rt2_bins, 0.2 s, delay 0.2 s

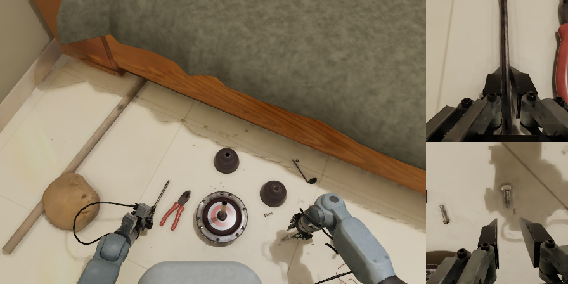R 300 -317 83, -7 20 -98, -94 -34 0, 25. L 408 200 12, 63 -30 -72, -43 -90 1, 9. Camera 61 -7 1445, 40 -2 -91, 0 -100 2

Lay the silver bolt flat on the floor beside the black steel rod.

0 127 126 104 126 129 133 189 128 128 128 128 128 128 192
